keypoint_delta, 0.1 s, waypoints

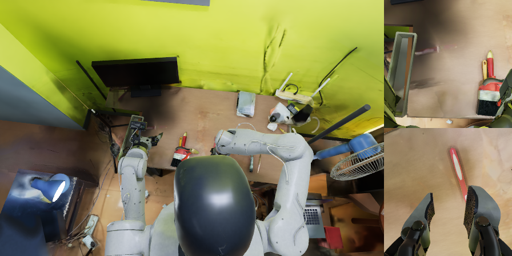R 122 1273 281, -11 99 -12, -90 -5 44, 36. L -223 1075 369, 11 57 81, 99 -2 -12, 121. Camera 1359, -1 94 34, 100 1 0

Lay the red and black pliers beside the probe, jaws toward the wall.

R472499500505500499496500503 L500500500
